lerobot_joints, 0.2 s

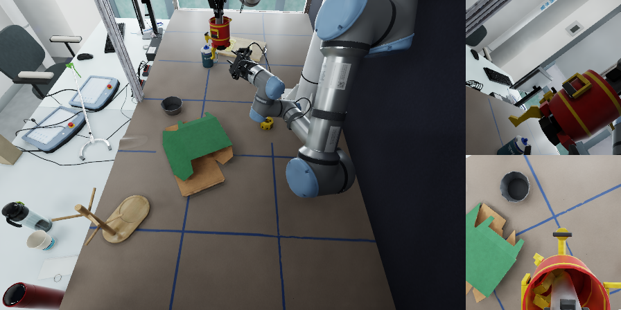R joints 52 -12 96 -139 128 76, 487 5 513, -4 11 -99, -43 -90 -8, 33. L joints -27 -101 -112 -179 -76 -73, 426 129 387, 56 -82 -11, -44 -41 80, 40. Camera 397 1103 1008, 1 -57 -82, -100 -3 1
{"right_j1.pos": 52.0, "right_j2.pos": -11.6, "right_j3.pos": 96.0, "right_j4.pos": -139.4, "right_j5.pos": 128.1, "right_j6.pos": 75.9, "right_grip.pos": 38, "left_j1.pos": -26.8, "left_j2.pos": -100.6, "left_j3.pos": -112.5, "left_j4.pos": -179.1, "left_j5.pos": -76.1, "left_j6.pos": -73.2, "left_grip.pos": 46}

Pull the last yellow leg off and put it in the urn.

{"right_j1.pos": 52.0, "right_j2.pos": -11.8, "right_j3.pos": 96.1, "right_j4.pos": -139.2, "right_j5.pos": 128.2, "right_j6.pos": 75.9, "right_grip.pos": 0, "left_j1.pos": -29.8, "left_j2.pos": -102.8, "left_j3.pos": -105.9, "left_j4.pos": -181.5, "left_j5.pos": -79.9, "left_j6.pos": -35.9, "left_grip.pos": 46}
